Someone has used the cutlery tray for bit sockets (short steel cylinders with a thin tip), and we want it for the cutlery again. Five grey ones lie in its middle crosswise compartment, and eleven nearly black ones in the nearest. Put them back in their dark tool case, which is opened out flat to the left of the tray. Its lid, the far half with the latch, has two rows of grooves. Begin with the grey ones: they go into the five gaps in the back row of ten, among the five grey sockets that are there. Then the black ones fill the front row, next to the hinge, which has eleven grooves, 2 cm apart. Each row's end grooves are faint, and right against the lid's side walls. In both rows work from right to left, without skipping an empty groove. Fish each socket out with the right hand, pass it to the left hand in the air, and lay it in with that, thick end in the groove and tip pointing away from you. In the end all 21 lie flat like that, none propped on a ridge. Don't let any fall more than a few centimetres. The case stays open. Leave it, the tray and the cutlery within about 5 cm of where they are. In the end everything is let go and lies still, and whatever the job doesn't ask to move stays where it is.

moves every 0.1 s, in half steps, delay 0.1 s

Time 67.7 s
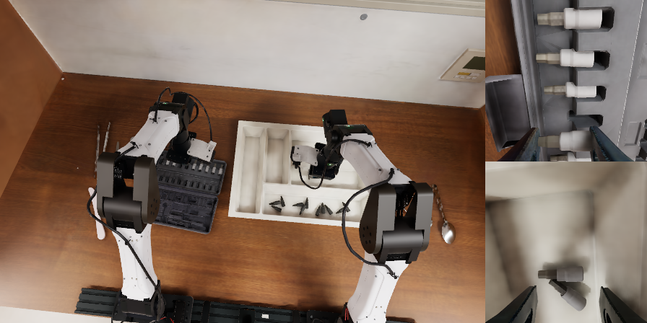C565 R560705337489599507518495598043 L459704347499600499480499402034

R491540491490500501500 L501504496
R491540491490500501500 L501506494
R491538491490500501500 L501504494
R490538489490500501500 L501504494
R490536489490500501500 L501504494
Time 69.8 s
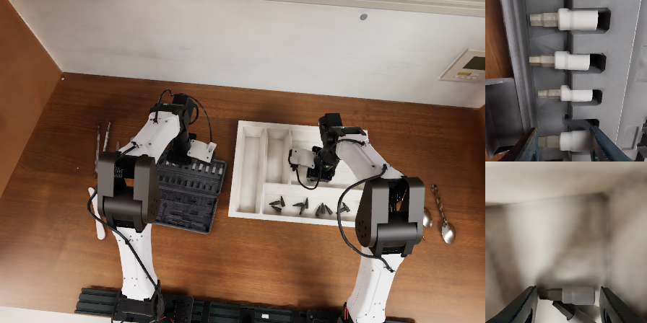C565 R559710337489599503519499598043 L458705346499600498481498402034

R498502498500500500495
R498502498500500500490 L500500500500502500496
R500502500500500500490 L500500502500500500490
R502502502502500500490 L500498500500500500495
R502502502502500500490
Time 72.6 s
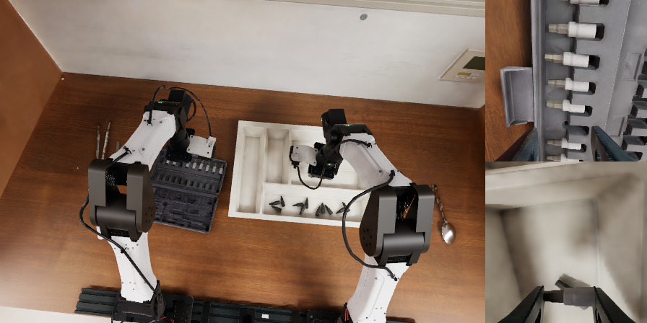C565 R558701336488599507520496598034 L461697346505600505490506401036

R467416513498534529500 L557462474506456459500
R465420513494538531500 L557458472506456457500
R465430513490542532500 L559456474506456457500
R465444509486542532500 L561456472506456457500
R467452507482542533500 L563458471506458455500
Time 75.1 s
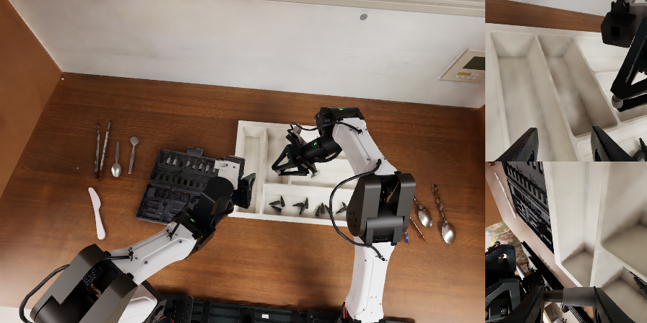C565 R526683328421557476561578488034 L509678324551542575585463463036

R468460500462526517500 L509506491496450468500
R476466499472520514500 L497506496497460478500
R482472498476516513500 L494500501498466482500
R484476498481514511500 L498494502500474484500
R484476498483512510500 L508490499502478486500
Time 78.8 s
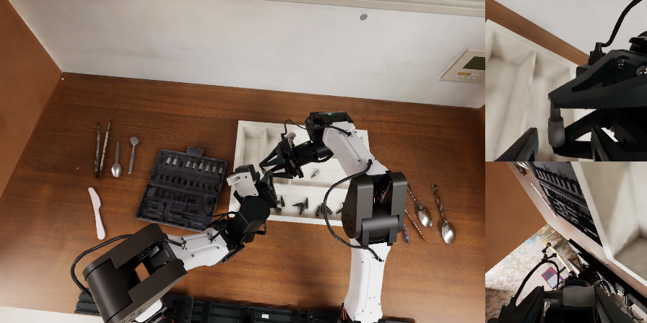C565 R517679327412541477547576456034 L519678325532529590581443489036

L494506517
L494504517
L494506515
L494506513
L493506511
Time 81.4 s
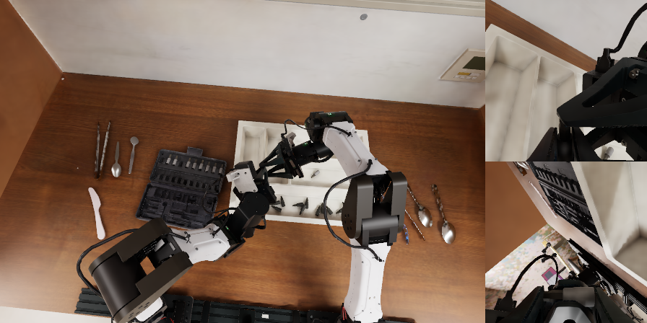C565 R517679327412541477547576456034 L518679328531528591582444490011

L500500500500500500505
hold
hold
hold
R500500500500500500514
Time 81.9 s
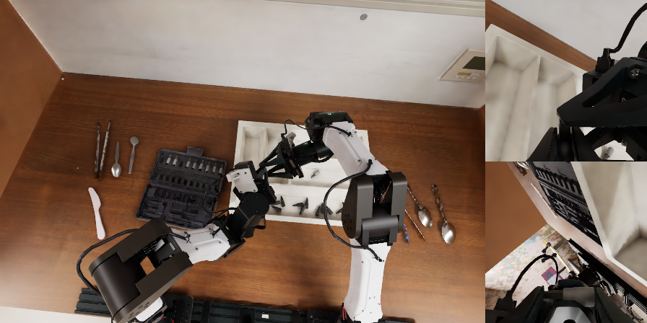C565 R517679327412541477547576456034 L518679328531528591582444490011

R500500500500500500511
R500500500500500500505
hold
hold
hold
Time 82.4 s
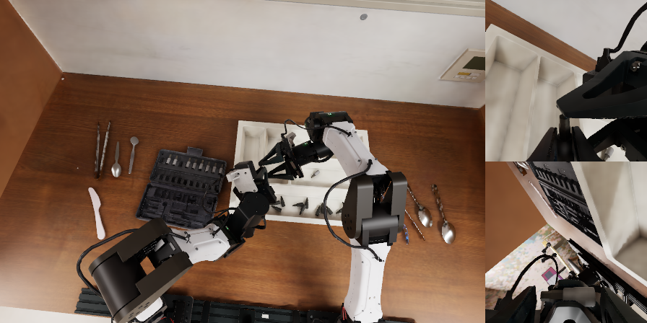C565 R517679327412541477547576456044 L518679328531528591582444490011

hold
R512496502 L486504500498500500500
R525490505 L472508500
R542496512503506490500 L452514504487504510500
R555508519505512477500 L436520505478510517500
R561516518503516465495 L430510507472516518500
R560510510500520456495 L433502509470520516500
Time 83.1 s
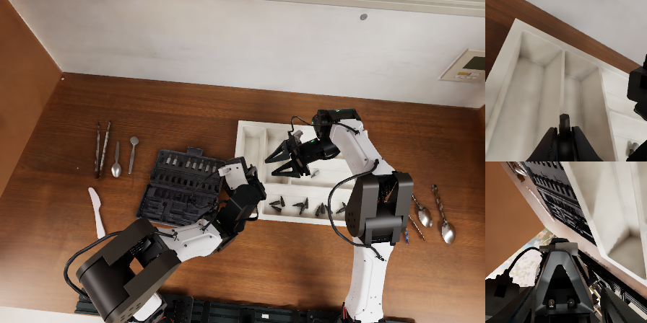C565 R522678329414546479550574454043 L509684331528541587586450496011

R561504502499524452490 L439504510468524518500
R563504500499526450490 L448492517470526516500
R564510499497528448490 L455480524472528514500
R567518501495530446493 L455478526474528514500
R569522501495530446500 L455482528474528516500
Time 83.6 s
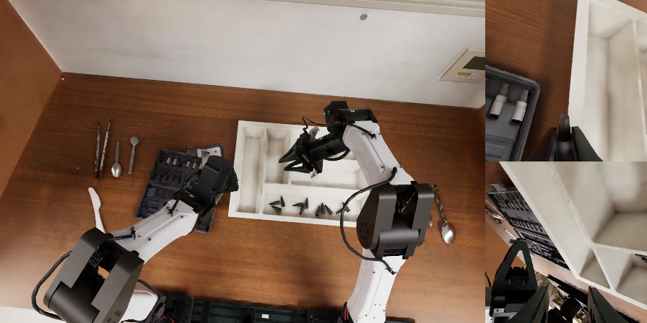C565 R532681332428569492563559450026 L491690334524570567594466503011

R571522502497532446500 L453488529474528518500
R571520502499532446500 L449502529470528520500
R571520502501532445500 L445514528469528522500
R569520503501530445500 L444516530469528522500
R569522503501530445500 L442514530469528522500
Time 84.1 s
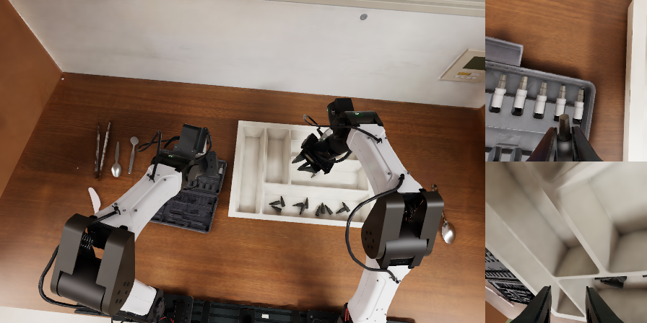C565 R543686335453588501569538438024 L477690338518589542598480499011

R567522503503530445500 L440516532469526522500
R563522500503528445500 L438518533471526522500
R544510496502522457500 L461514525484520514500
R542508496505520461500 L463516523484518516500
R540508499505520463500 L462514517480516517500
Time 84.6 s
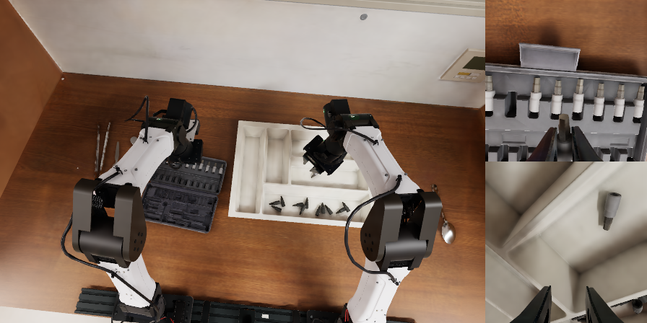C565 R553692336480598506567518428024 L465694343510598519599492490011

R536506497503518465500 L460516520484514516500
R532506498504514471500 L460518518490510515500
R528508498505512475500 L465516513492510513500
R525512495503510477500 L469516510491508511500
R521512491502508482500 L473516508491506509500
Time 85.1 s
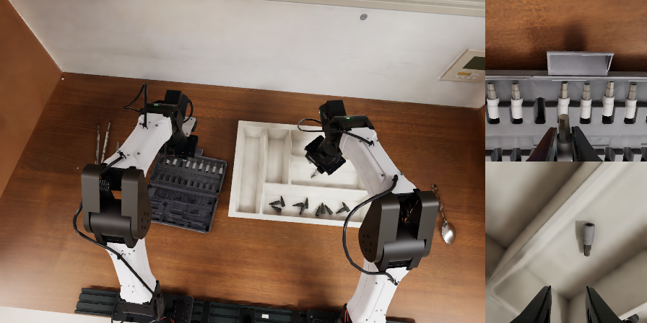C565 R558694338496600509563509423024 L459696347504600509599497483011

R515510492500506484500 L478514505493504507500
R513514492500504488500 L482514504497502506500
R511518492501504490500 L484516504
R511522490499502492500 L484520502
R511522488497502492500 L484522502
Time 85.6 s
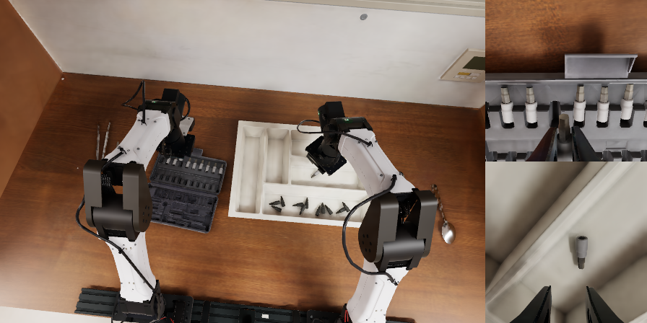C565 R560695338501599510562507422024 L456698347502600506598499482011

R509518491497502494500 L488518502
R509516489497502494500 L492514499
R509516489497502494500 L494512499
R509518489497502494500 L494512499
R509516489497502494500 L494512499
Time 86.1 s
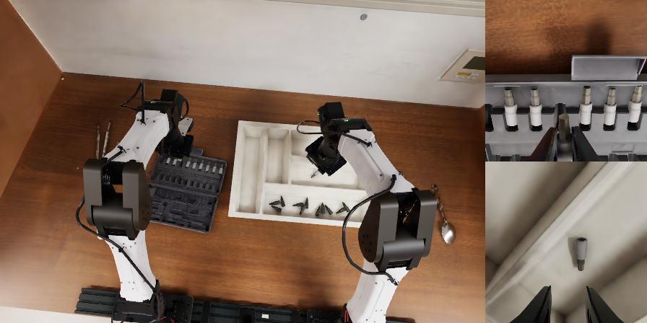C565 R561696338502599510562507422024 L455699348501600505598500481011

R507512491497502494500 L495512497
R505504495 L495510497
L497506496
L497504496
L499504496
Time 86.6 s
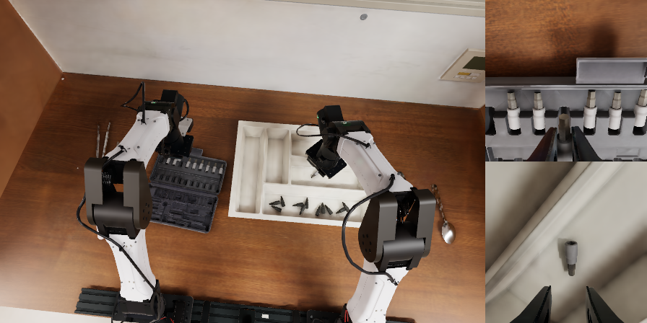C565 R562697337504600509561504421024 L454700348500600505598501481011

L499504496
L501504496
L501504496
hold
hold
hold
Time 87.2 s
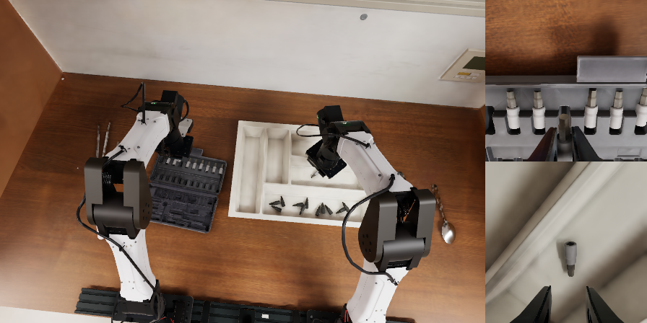C565 R562697337505600509561504421024 L454700348500600505598501481011

hold
R496508501 L500506500498502498500
R496518501501498496500 L500512500
R496534499501496492500 L502518500497502496500
R498540498499494490500 L500516500497502496500
R501538496497496490500 L502512498
R506538497495498493500 L502512500
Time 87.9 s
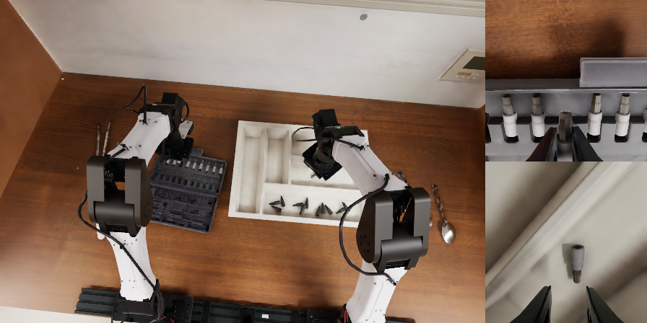C565 R560701338507599512563505422024 L454703348500600503598501481011

R507540495493498493500 L504510501497502496500
R508538497491498495500 L504510499
R505530495494498497500 L504506499
R504526497494498499500 L504502501
R504524499 L505502503
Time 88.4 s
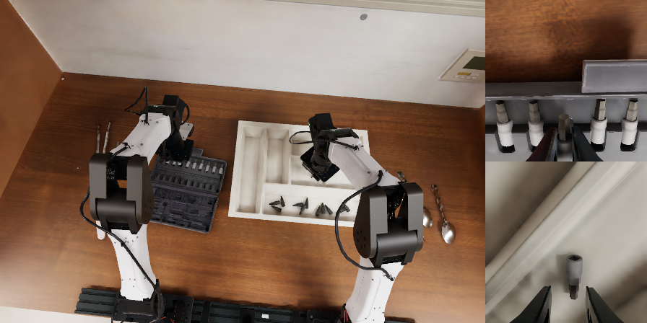C565 R561706337509599510563502422024 L454706347500600501598501480011

R504526499 L504502501
R506526499 L504504499497500496500
R506524499 L504504499
R506524497494498499500 L504504501
R505524495494498499500 L504502501
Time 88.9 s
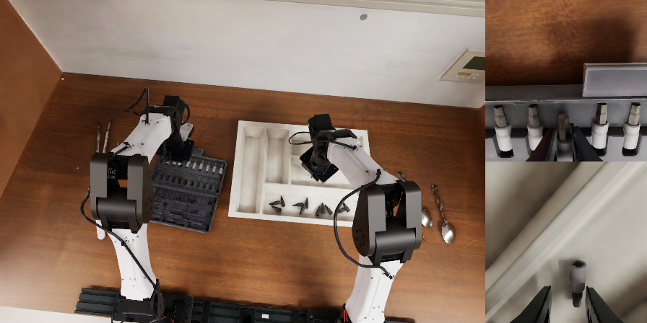C565 R561708338509599510563502422024 L454706347500600501598501480011

R506520497494498499500 L504502501
R506514497 L504502501
R506514499 L504502501
R506512499 L504502501
R506512499 L504500501
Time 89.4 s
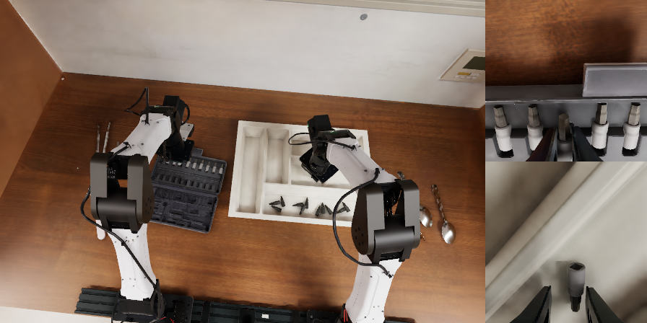C565 R561709337510599509563501422024 L454706347500600501598501480011

R506508499 L504500501
R504502501 L504502501
R504502501 L504502501
L504502501
L504500501
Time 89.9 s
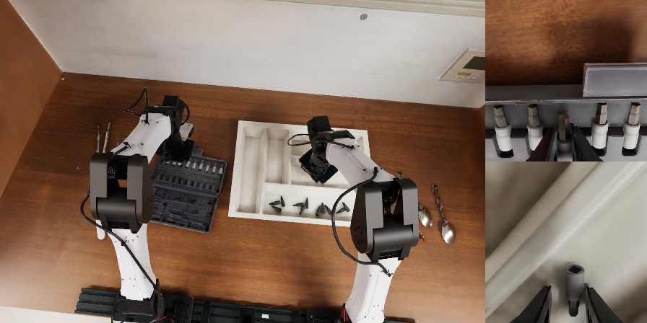C565 R561710337510599508564500423024 L454706347500600501598500480011

L504502501
L504502501
L504502501
R503502504 L504502501
R505500503502502500500 L504500501
R505500505 L504502501
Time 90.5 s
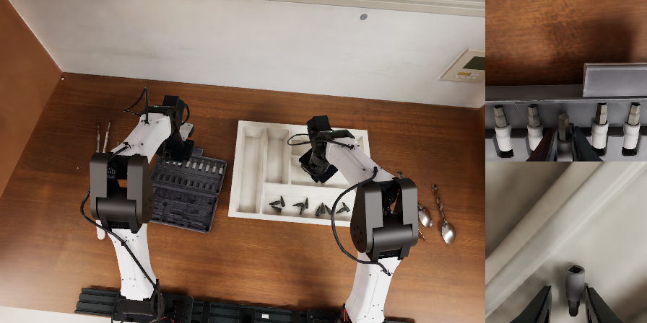C565 R561710337510599507565499424024 L454706347500600501598500480011

R507500505 L504502501
R507500507 L504500501
R507500505 L504502501
R507500505 L504502501
R507500505 L504500501
R507500505
R507500505
R507500505
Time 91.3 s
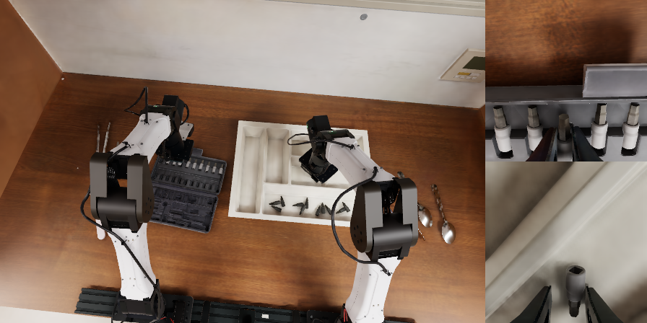C565 R561710338510599508564499423024 L454706348501600501598499480011

hold
hold
hold
R502500498500500500495 L502500500500500500514
R500500498500500500495
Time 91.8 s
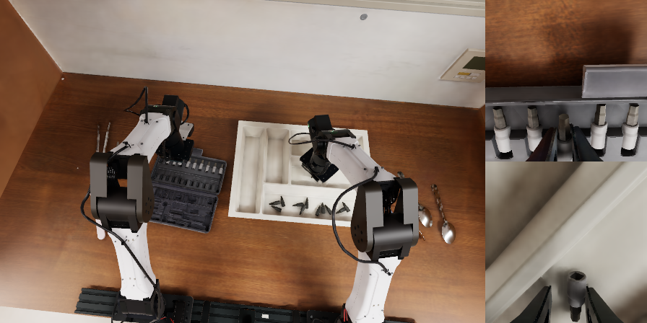C565 R562710338510599508564500423023 L454706348501600501598499480013

R500500498500500498490 L498502500500500502496
R501500496500500498490 L490502501501500506490
R499500496498500500493 L492502499501500504495
R499500494498500500494 L496502499
R499500496498500500495 L496502499
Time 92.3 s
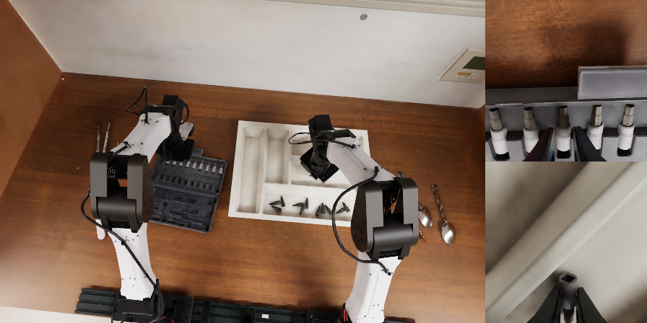C565 R562710339510599509564500423011 L454706348502600501598498480014

R499502496498500500495 L496502499
R497500496500500500505 L496502499
L496502499
R499500496
R499502496
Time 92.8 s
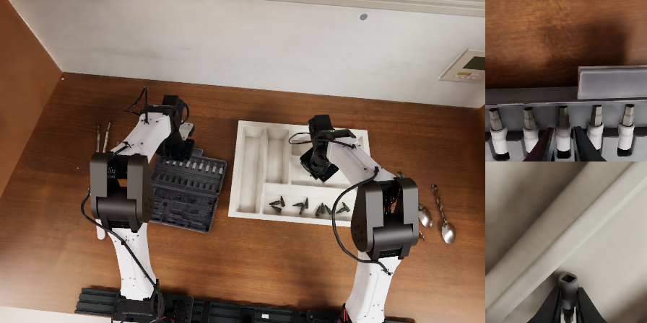C565 R562710339510599509564500423011 L454706348502600501598498480014

R499502496
R499500496
R499500496
R499500496
R499502496
R499502496
R499502496
R499502496
R499502496
R498488500502498500500 L500492500502500502500
R499474504506500501500 L499480504504500501500
R497442510512500502500 L503456504510500501500
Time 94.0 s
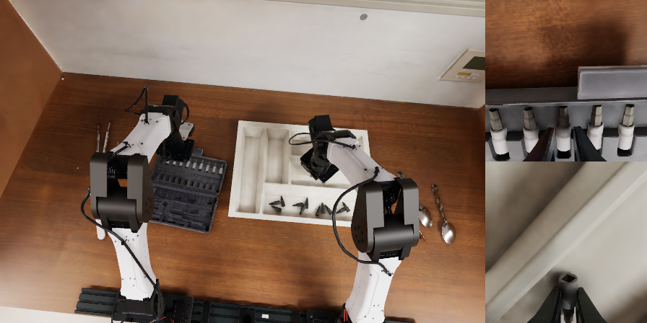C565 R562710338510599509564500423011 L454706348502600501598498480014

R496408517521500503500 L507432505516500502500
R489384524525500507500 L524422497527508504540
R483366526528502510500 L541412490537516505540
R469386522515510522500 L558408484543524504524
R453408523507516535500 L560410480543526506506
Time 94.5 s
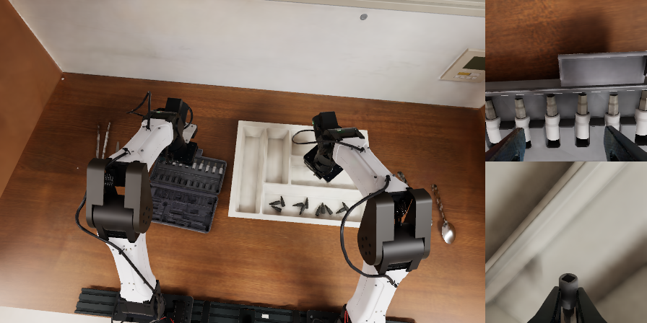C565 R562700335510599510563502423011 L458703346500599511597503475054

R439420528504522544500 L555422476541526506500
R437432527499524549500 L553428475542526508500
R435444525495526549500 L553432475542526508500
R434456521490528548500 L553430475542526508500
R434460517486528548500 L551432475542526508500
